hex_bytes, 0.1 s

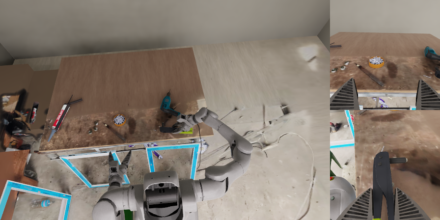R 40 1382 692, -61 79 6, 11 0 99, 42. L -308 1230 455, -7 39 92, 100 -1 8, 119. Camera 1418, -2 85 53, 100 2 0

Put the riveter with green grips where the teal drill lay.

7EC800828800800800FFF800800800800800800020
